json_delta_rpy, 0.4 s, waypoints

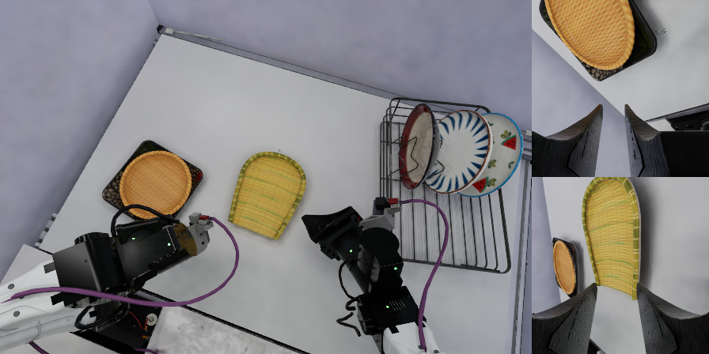R 312 -58 108, 65 57 -51, -8 -62 -78, 39. L 174 277 144, 49 28 -83, -71 -43 -56, 22. Camera 155 -5 774, 31 11 -94, 33 -94 0

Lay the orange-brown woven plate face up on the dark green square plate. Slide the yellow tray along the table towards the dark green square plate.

{"right": {"position": {"x": 2.8, "y": 1.1, "z": 5.4}, "rotation": {"roll": 0.3, "pitch": -0.9, "yaw": -0.4}, "grip": 0.44}, "left": {"position": {"x": -0.1, "y": -0.3, "z": 0.1}, "rotation": {"roll": 0.0, "pitch": -0.1, "yaw": -0.1}}}
